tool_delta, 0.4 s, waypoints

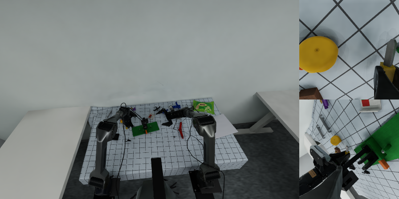R 65 855 538, -80 59 12, 45 71 -54, 100. L -217 945 522, -4 100 -6, 76 -1 -65, 14. Camera 984, -2 75 66, 100 3 0

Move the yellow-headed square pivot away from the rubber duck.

R500500500500500500501 L412572489497491441486
